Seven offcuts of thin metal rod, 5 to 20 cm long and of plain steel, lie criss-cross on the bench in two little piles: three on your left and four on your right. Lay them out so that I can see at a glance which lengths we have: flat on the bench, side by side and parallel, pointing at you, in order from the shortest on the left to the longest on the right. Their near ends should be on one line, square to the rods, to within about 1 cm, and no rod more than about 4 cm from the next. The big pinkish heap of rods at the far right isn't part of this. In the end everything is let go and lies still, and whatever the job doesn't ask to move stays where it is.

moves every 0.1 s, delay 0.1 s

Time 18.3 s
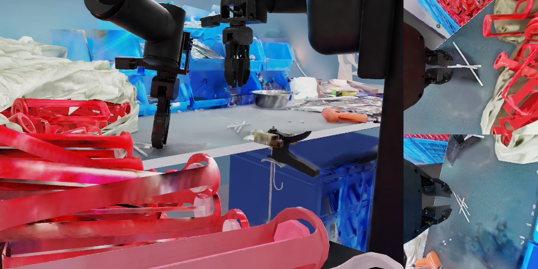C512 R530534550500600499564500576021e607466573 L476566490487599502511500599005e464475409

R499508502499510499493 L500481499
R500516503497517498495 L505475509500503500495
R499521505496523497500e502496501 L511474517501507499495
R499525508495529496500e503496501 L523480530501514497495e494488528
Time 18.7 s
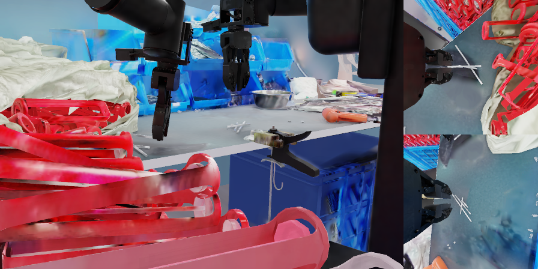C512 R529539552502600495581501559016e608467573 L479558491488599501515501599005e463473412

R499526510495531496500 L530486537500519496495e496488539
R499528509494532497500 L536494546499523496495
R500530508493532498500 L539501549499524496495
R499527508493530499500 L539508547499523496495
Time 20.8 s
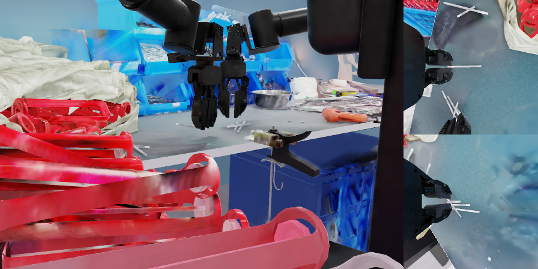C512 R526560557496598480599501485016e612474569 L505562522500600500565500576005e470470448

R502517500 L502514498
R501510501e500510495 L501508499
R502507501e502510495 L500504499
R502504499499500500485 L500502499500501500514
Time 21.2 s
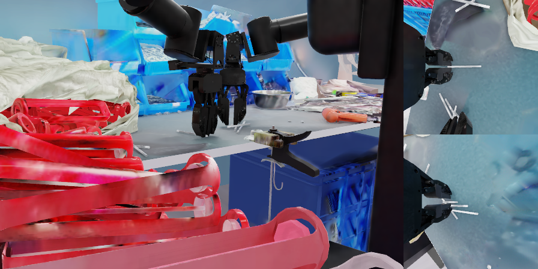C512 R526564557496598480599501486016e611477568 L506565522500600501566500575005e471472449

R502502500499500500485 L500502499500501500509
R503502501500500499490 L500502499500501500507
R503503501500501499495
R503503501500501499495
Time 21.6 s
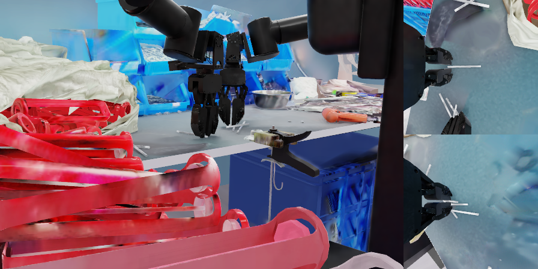C512 R526564557496598479599501486006e611478568 L505566521500600501566499575013e471472449

R503502501500500499495
R503502501
R503502501
R503502501
R503502501
R503494501 L500491500
R503486501 L500482500
R495479494501496500496 L494474496
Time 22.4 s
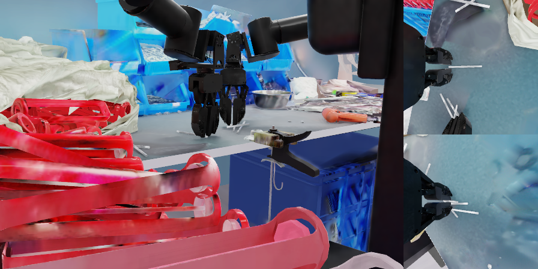C512 R528563557498598479599499486006e611478568 L506563521500600500567500574013e469470447

R486475487502492501496 L487473491501502501500
R476481473503486501496 L478480481501505501500
R471488465504481501496 L473486474501507501500
R466493454504476501496 L465493466501507501500
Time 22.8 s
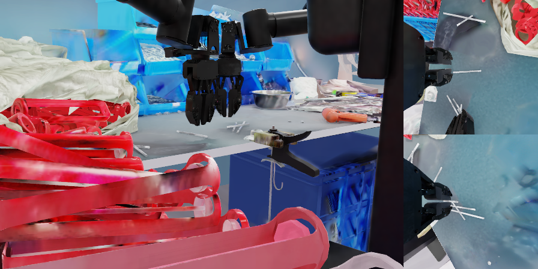C512 R520556548500598483600500504006e603478567 L499555514500600501572500570013e465465439

R464496453505474501496 L463497463501508501500
R462499451505473501496 L461499461501509502505
R462500453506473501496 L462499461501509502505
R462502454506473502496e443491482 L461501460501509501505
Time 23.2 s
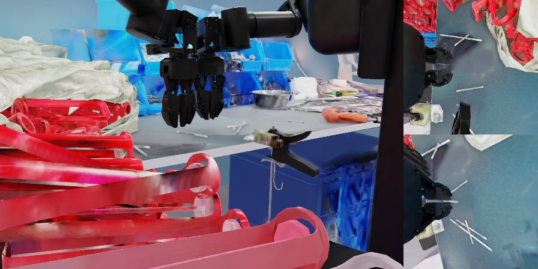C512 R504555527504600491591501541006e583480562 L485555498498600503580500560016e459460425

R463504454505474503496e444486479 L461503461501509501500
R467508461505476503496 L464506464500508501500
R469512465505479502496 L467508468500507501500
R477511475504485502496 L475507476501505501500e501502479
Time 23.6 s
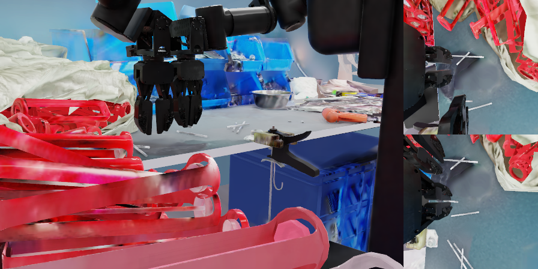C512 R490559509501600497571501570006e564477553 L471558484499600504587499549018e458458413

R484507483502489502496e475487485 L482505483e502504483
R492504496502495500496e486487495 L493502493
R497500503 L497500498
R500500504
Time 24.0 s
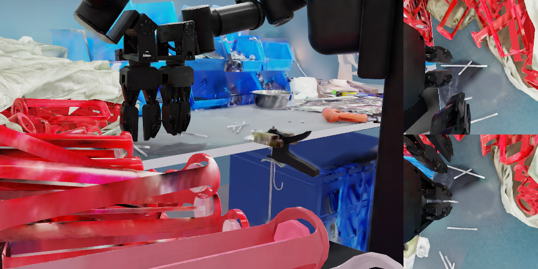C512 R486561504500600500564500577006e556475548 L467559480498600505588500547018e458458408

R500499502
R500499502
R500499502
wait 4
R501507501
R501513501
R502515501
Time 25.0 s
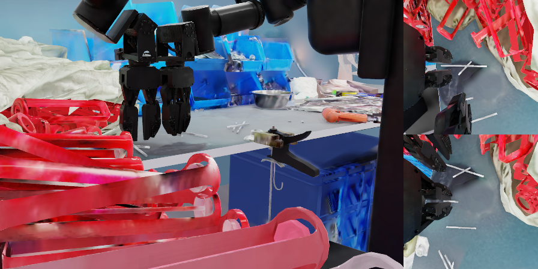C512 R486562505500600500565500576006e555475548 L467559480498600505588500547018e458458408

R502512498
R501508498e497495500
R501504498e497493501
R500501501500499501514
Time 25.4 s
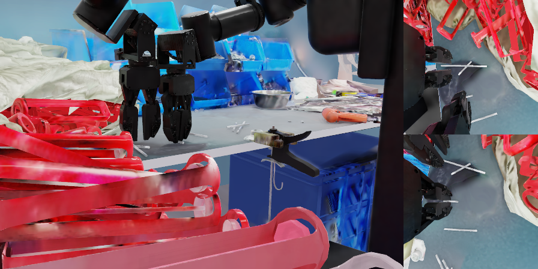C512 R487566505500600500565500576006e555475547 L467559480498600505588500547018e458458408

R500501499500499500510
R500492499500500500508
R500482499
R505476507499495501500
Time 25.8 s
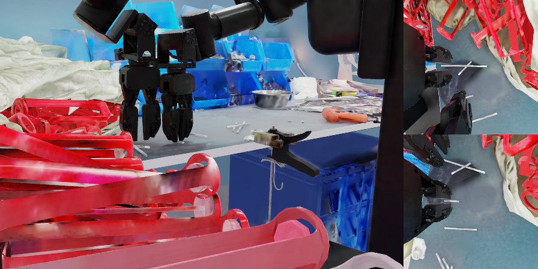C512 R488563506501600500565499576014e556472550 L467559480498600505588500547018e458458408

R512475513499489501500
R524481528500481501500e516475526
R532486535500475501500e521474528
R542494548501470500500
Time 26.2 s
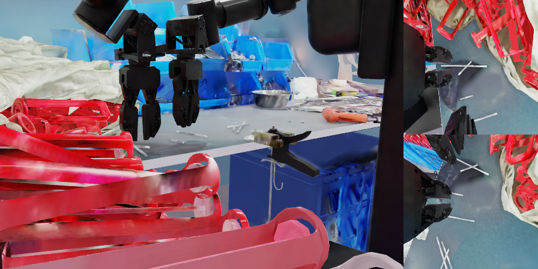C512 R496555516500600499544501590014e562465558 L467559480498600505588500547018e458458408

R547498550501466500500
R549500553501465499500
R549499551500465499500
R549500551500466499505e539499518
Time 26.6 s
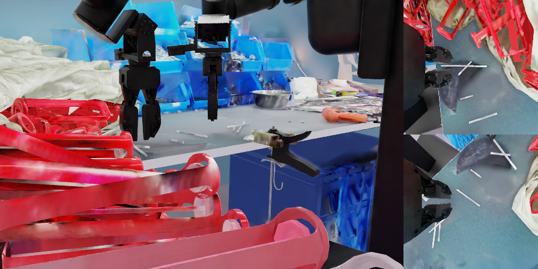C512 R516556538500600500494500600014e575458567 L467559480498600505588500547018e458458408

R548500548499466500505e547500517
R544503539498469500505
R544504539499468500500e550475516
R540503534499472499500e544471512
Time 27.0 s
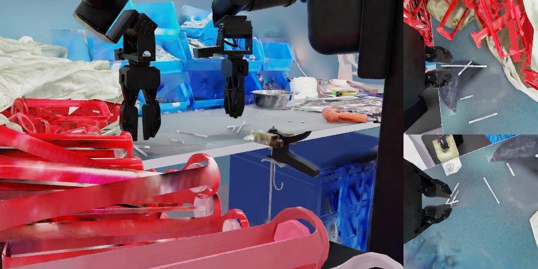C512 R530558556498600500458499591019e590455573 L467559480498600505588500547018e458458408

R537503527499476498500e537473509
R524502511499486498500e521485504
R511501499500496498500
R500500497
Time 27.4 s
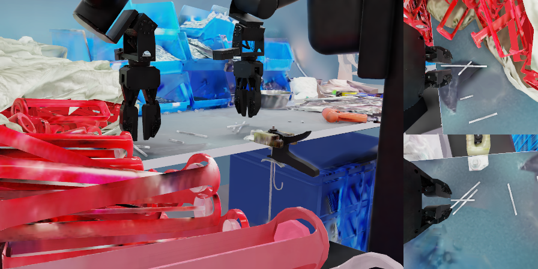C512 R539558563500600500440500580019e599449576 L467559480498600505588500547018e458458408

R499500498
R499500499
R499499499
R499500499
R499508498
R500517498
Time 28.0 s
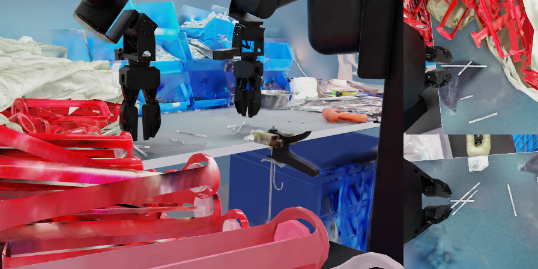C512 R539559562500600500440500580019e599449576 L467559480498600505588500547018e458458408

R501518499
R502515500
R502510500
R502507500
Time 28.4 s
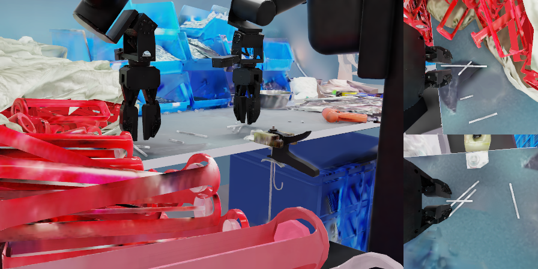C512 R539564562500600500440500580019e597452575 L467559480498600505588500547018e458458408

R502503501500501500481
R501501501500501500481
R503501500499500500487
R503502499
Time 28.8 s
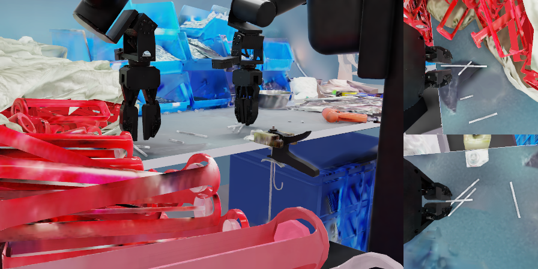C512 R538565562499600500440500580006e598452575 L467559480498600505588500547018e458458408

R504502499
R504502499
R503502499
R503502500
R503502500
R503502499
R503493500
R503485500
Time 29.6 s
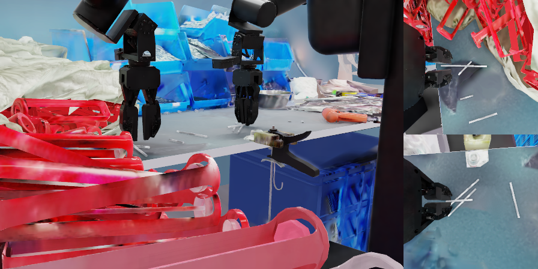C512 R539564561500600499440500580006e598452575 L467559480498600505588500547018e458458408

R495479495500506500496
R488477488500511500496
R475482478501518501496
R469489472501524501496
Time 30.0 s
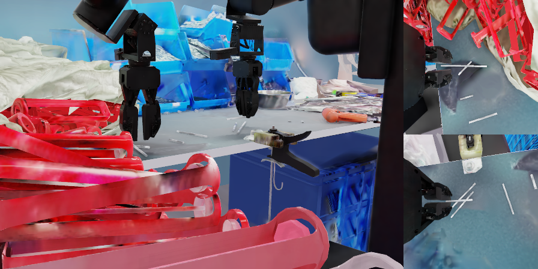C512 R536556556501600500453500588006e594453574 L467559480498600505588500547018e458458408

R462495463500530501496
R459498460500536501496e464506489
R456499456500542500496e465502489
R456499458502545498496e468505488
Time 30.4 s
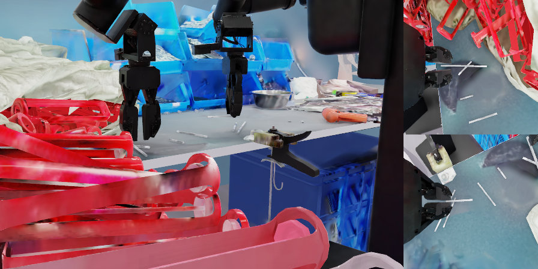C512 R522555539498600497489503599006e583461570 L467559480498600505588500547018e458458408

R458504459502545497496e473514486
R463508459501539498496
R470512462500532499496
R472513463500528500496
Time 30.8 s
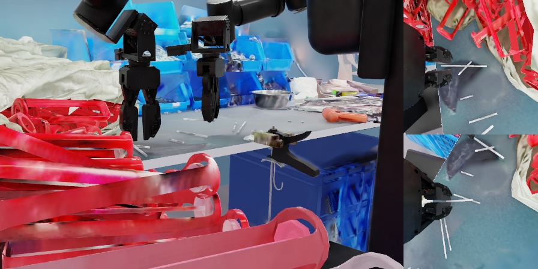C512 R506557523500600500546500589006e573466565 L467559480498600505588500547018e458458408

R479511472499521500496
R486508478499514500496
R492504492500508500496e492500495
R497501497e496495499
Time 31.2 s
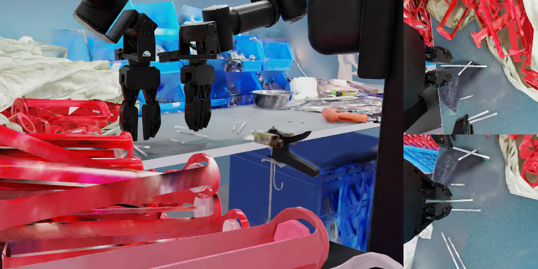C512 R500560513500600499564501577006e568472560 L467559480498600505588500547018e458458408

R499499504
R499499502
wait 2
R500507504 L499509499500501500500
R499514506500502500496 L498517498500502500500
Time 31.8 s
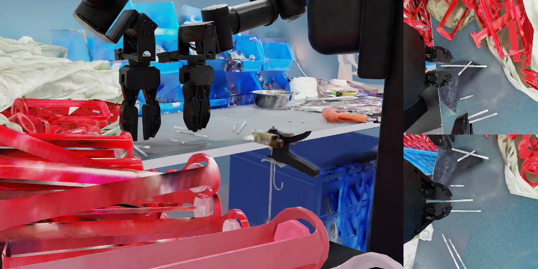C512 R499561514499600499565501576005e567471560 L466560480498600505588499547018e458459409

R500515506501503500496 L499519498
R501513503 L501515498
R501508500e496496499 L501509499
R501505501e495494500 L501506500
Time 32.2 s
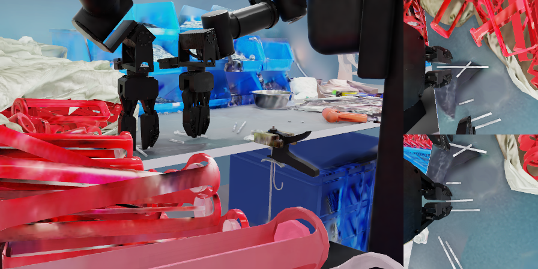C512 R500566515499600499567501575005e567472559 L466566479498600505589500546018e459460409

R499501502501500500514 L501503501499500500482
R500501501500500499510 L501501500499500500482
R500500501500500499508 L500500500500501501487
R499500502 L499501499500500501495
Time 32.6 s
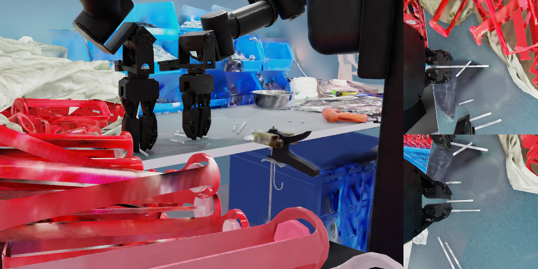C512 R500566516500600500566500575014e566471559 L466566480498600505589500546005e459461410

L499501499500500500495
L500501499500500500495
hold
hold
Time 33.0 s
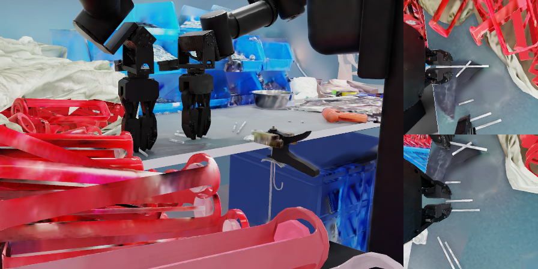C512 R499566516500600500566500575014e566470559 L466566480498600505589500546005e459460410

R501491500 L500491499
R501482500 L500482499
R504476508500504501500 L506474510500499500495
R508475515500508501500 L511473520500497500495
R518481530500515501500 L522479535501495499495
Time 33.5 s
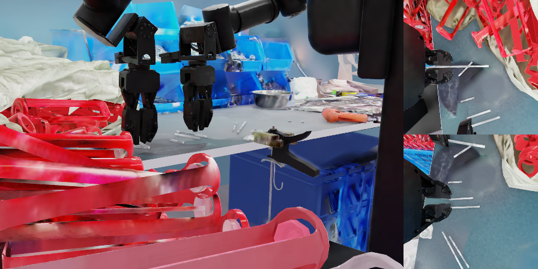C512 R502558520501600500571499571014e572468563 L468559481497600503588501548005e458459412

R524486538499520501500 L528485545501494499495
R533494548499524500500 L537492554500493499495
R536498550499526500500 L540496558500491499495e510519548
R538500553500528500500 L544498559500491499495e515521550
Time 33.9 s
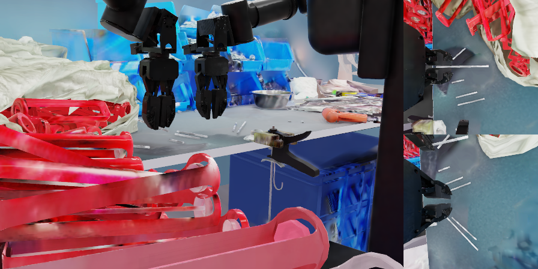C512 R514555539501600500590499543014e589465571 L480555500497600502581501558005e460461427

R537499553500527501500 L544499559500491498495
R537502553499527501505 L544501559500491498495
R536504554499528501505 L543503559500491498495
R533507550500525500505 L540507553500492498495
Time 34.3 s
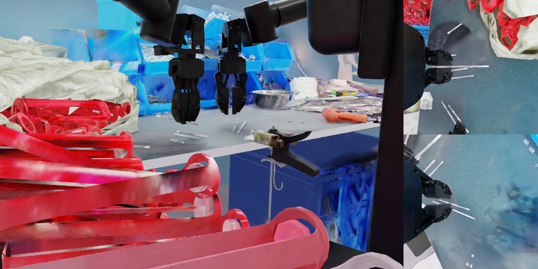C512 R529556562500600500600500504017e608463573 L496556523498600501573501569005e469468447

R530509546500522500500e531505496 L536510549500492499495
R522509534500517500500e523508495 L526509535500494499495
R517508525500513500500 L521506526500496499495
R507503511500506500500 L510502514
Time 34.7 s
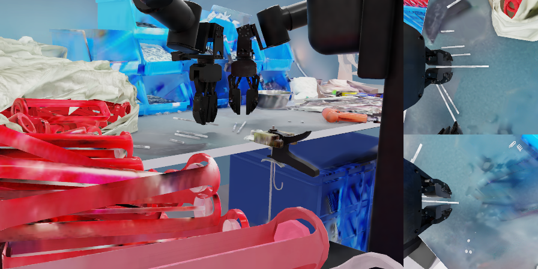C512 R538559576500600500598500480019e618463573 L507560538499600500566501575005e479471461

R503501505 L506499506
L502498502
L501498502
L501498502
L501498501
L501499501
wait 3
R501509499 L501507502
R501518498500501500500 L501514503
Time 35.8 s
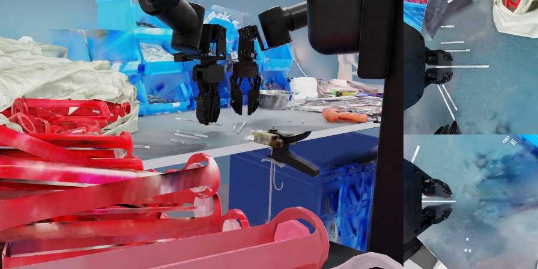C512 R539560577499600500598501478019e619464572 L508560540500600501565500576005e482472463

R503519498 L501516500
R503515499 L501514499499501500495
R502509500e502509497 L501509499
R502506499e503509496 L501505499
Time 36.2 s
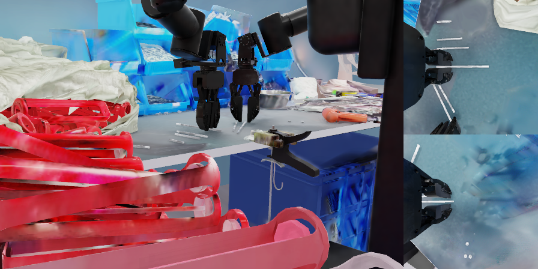C512 R539566577500600500597500477019e618466572 L508565541500600500566500575005e484473464

R501502499499501500481 L500503499500501500514
R501502499500501500481 L500502499500501500509
R502502499500500500487 L500502498500500500507
R502503499 L500502498
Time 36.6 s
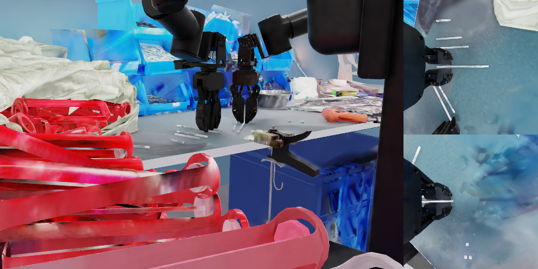C512 R539566577499600500597501476005e618468571 L509565541500600501566499575013e484473464

R502503499 L499502498
R502503499
R502503499
R502503499
R502503499
R502503499
R502494499 L500491500
R502485499 L500482500
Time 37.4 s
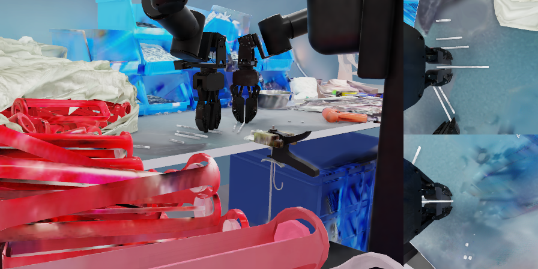C512 R539566577500600500597500477005e618467571 L508565540500600500566500575013e482473463

R494477498500496500496 L494474495500498500500
R484473498500492501496 L487473489500497500500
R471479496500484501496 L476480478500494500500
R462486495501479501496 L470485470501491500500
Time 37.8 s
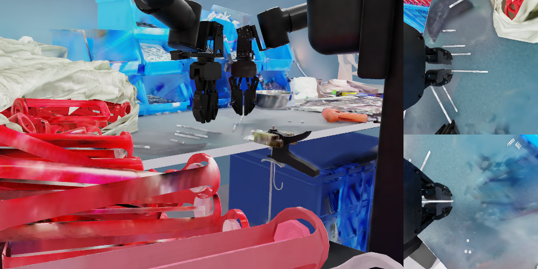C512 R534557575500600499599500489005e614466572 L504556535500600500563500578013e476471456

R456493495501475501496 L462493460500489500500
R454498495500473500496 L459496456500489500500
R452499496501473499496e447506495 L457499454500488500500
R452499497501473500496 L458499454500488500500
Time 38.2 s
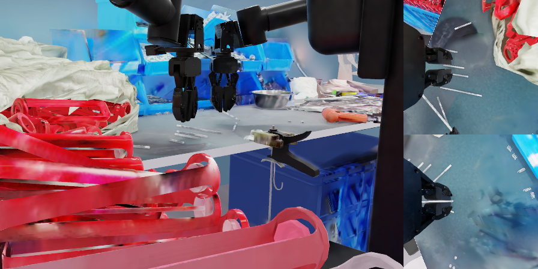C512 R516556571500600499596500528005e597467571 L487555518500600500550500587013e466469438

R451501497500473500496 L458501455500488500506
R452503499501473500496 L458503455501488500506
R457508499501476500496 L462506459501489500506
R462510500501479499496 L465508462500490500500
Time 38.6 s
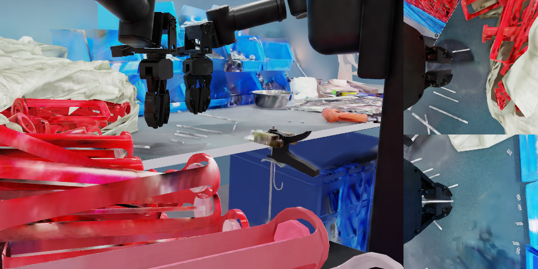C512 R495558567499600498577502564005e571467562 L471557500500600500535500594018e461468419

R474509503502485499496 L475507473500493500500
R482505505502490499496 L482505481500495500500
R494502509501496499496 L492502492
R499497506 L497501497
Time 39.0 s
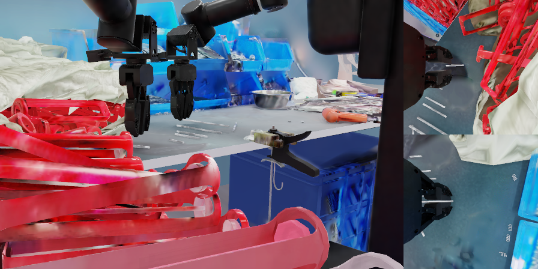C512 R486561565499600498564502577005e552464549 L463559491500600500528500596019e460467410

R504499510e503500504
R501499503e504500504
R501499503
R500499502e504501504
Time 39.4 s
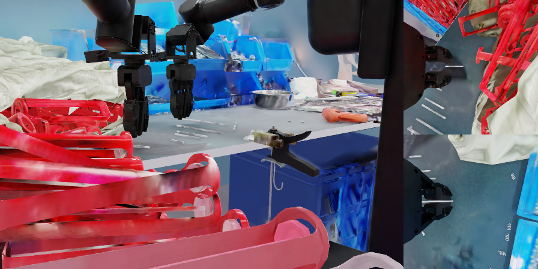C512 R487561567500600499565501576005e549463547 L463559491500600500528500596019e460467410

hold
hold
hold
hold
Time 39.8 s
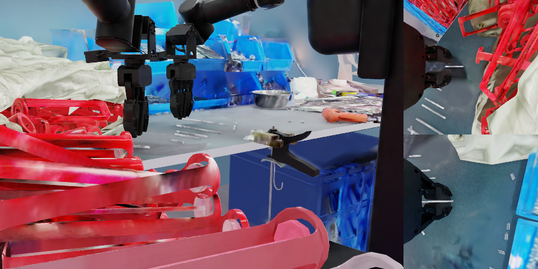C512 R487561567500600499565501576005e549463547 L463559491500600500528500596019e460467410

hold
L500508500
L501517500
L502519498
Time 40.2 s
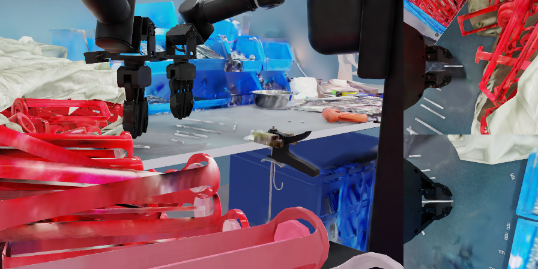C512 R487561567500600499565501576005e549463547 L462562492500600501528499596019e460467410

L502515498
L501509499
L501506499
L501503500499501500480
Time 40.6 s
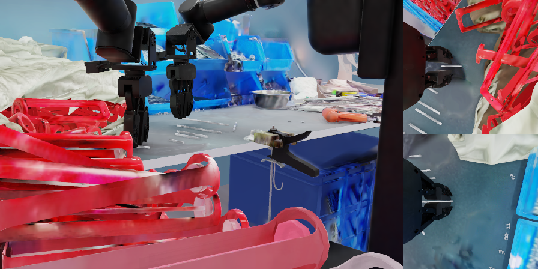C512 R487561567500600499565501576005e549463547 L463566491500600501528499596019e461469411

L500501500499501500480
L500500499499500500486
L500501498
hold
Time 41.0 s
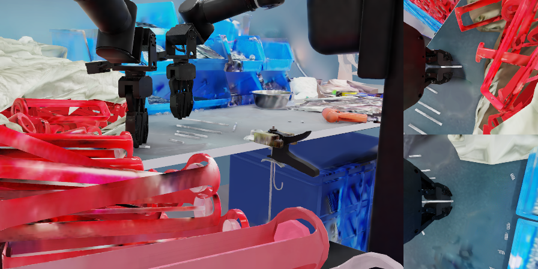C512 R487561567500600499565501576005e549463547 L463566491500600500528500596005e461469412

hold
hold
L500491499
L500481499
L508474509501504501496
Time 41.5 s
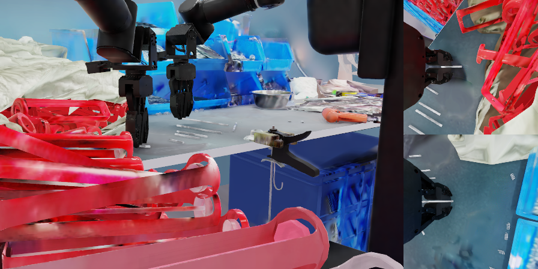C512 R487561567500600499565501576005e549463547 L464563490500600498528502596005e461468413

L516472518502508501496
L532481530502515500496
L541490538502519500496
L546501540501521500496
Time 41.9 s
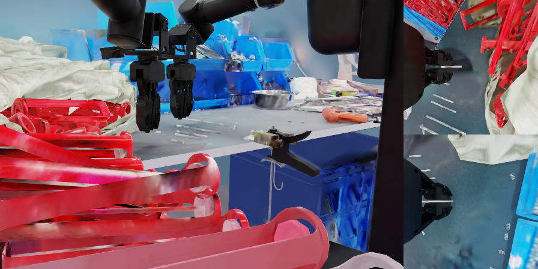C512 R487561567500600499565501576005e549463547 L475557500500600500545500589005e461467419

L545508538500521500496
L536509530500516500496
L527506524501512500496
L512503513501506500496
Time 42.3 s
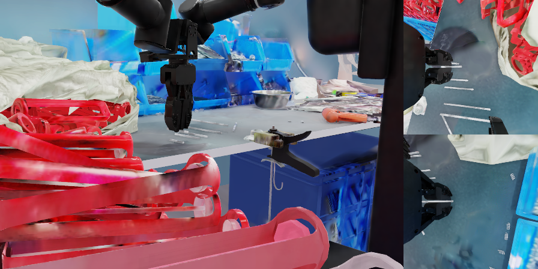C512 R487561567500600499565501576005e549463547 L489560511499600499565501576005e464470434

L504499506
L499498502
L500498502
L499498502
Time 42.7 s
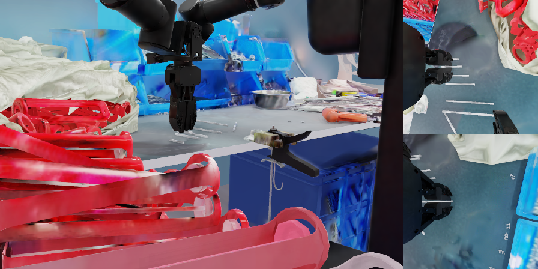C512 R487561567500600499565501576005e549463547 L491560512500600500566500575005e465470436

L499498502
L500498501
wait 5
L500507502
L500515503
L501517500
